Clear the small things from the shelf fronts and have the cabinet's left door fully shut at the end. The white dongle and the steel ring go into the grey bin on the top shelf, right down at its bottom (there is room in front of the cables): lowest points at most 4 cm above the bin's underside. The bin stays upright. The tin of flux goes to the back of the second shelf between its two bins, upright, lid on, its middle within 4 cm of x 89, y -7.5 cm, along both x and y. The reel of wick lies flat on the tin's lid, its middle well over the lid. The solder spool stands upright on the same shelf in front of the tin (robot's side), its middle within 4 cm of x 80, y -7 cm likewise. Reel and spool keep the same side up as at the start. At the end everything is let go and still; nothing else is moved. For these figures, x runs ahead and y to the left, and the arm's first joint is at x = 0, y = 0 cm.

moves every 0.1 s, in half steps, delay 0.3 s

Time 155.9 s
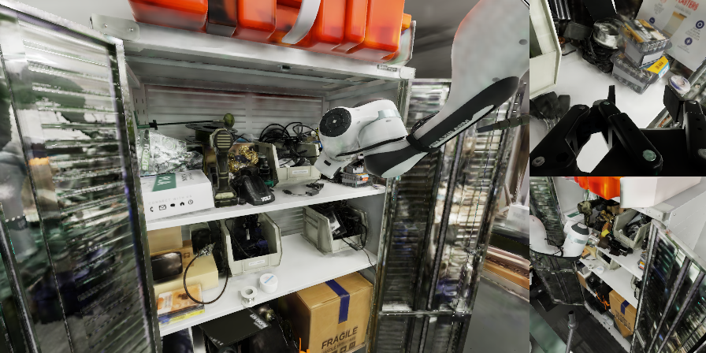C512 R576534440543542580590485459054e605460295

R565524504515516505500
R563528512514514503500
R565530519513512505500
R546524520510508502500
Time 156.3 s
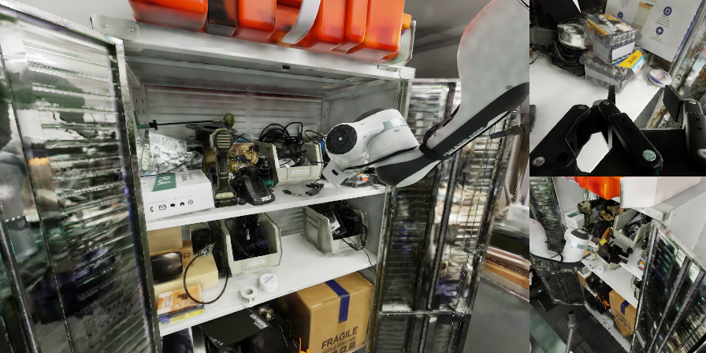C512 R586538438550537579586491450054e605459295

R539524524507506502500
R530522526506506500500
R528524529506504500500
R526522530506504500500
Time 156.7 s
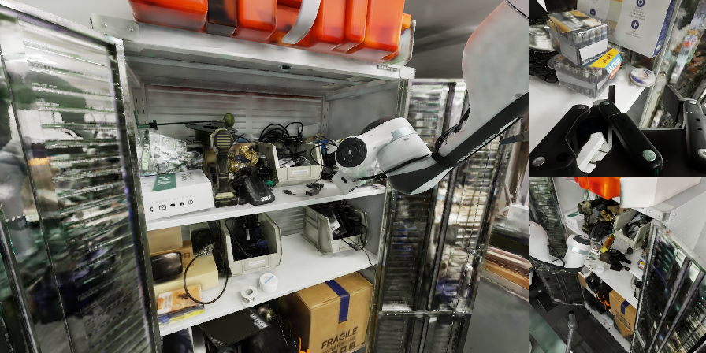C512 R596541438553534578583495445054e606460296

R522520529
R518518527
R515514527503502500500
R513514526
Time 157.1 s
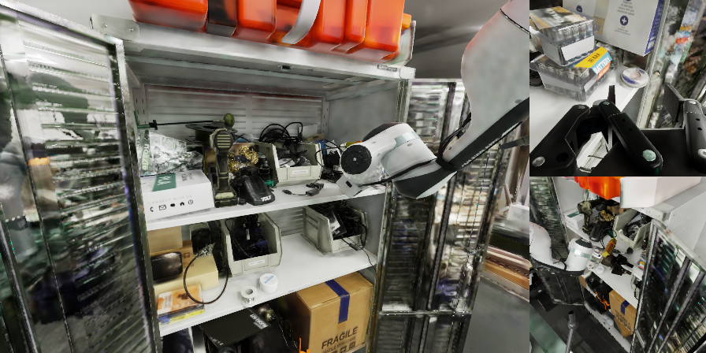C512 R600544439555532577582497443054e606460297

R513514526503502500500
R512514527
R506512524
R501508524
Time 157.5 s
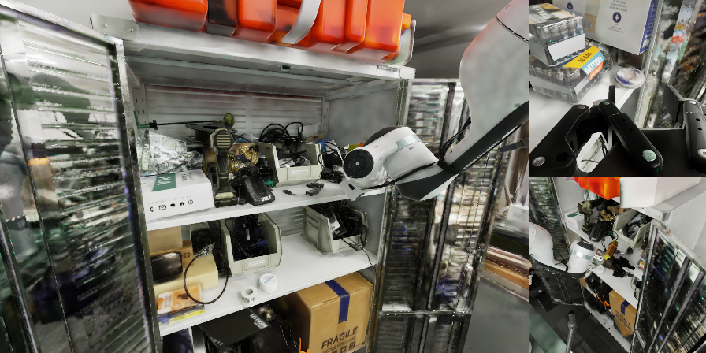C512 R603546439556532577581497442054e606461299

R498506524
R498504524
R498504524
R497504523
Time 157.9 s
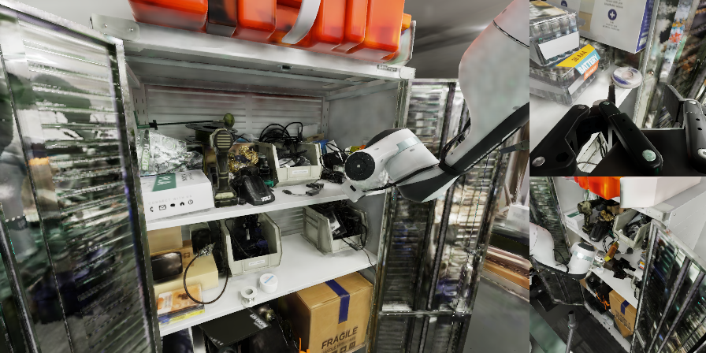C512 R604547440556531577581497442054e606461299

R495502521
R494502517
R496500510
R496500504
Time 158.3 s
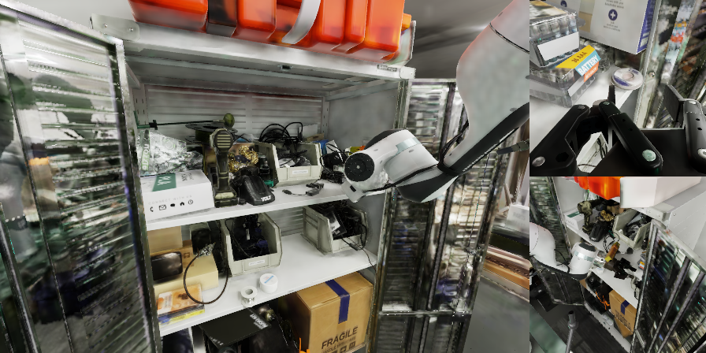C512 R604547441557531577581497441054e605462301

hold
R499498496
R499498496
R500498494
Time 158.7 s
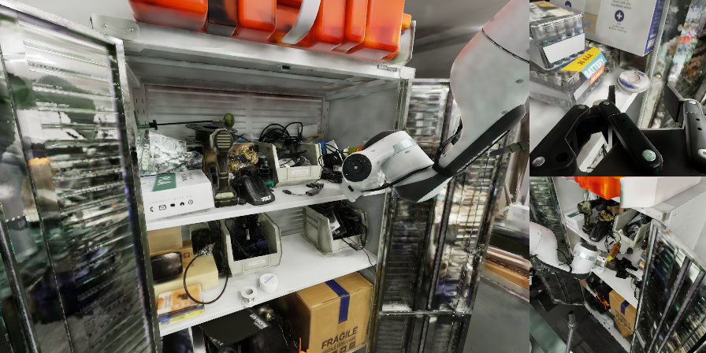C512 R604547443556531577581498442054e605462302

R500498494
R500498494
R500498494
R500498494
R500498494
R500498494
R500498494
R500498494
R502498496
R502498496
R502500496
R502500496
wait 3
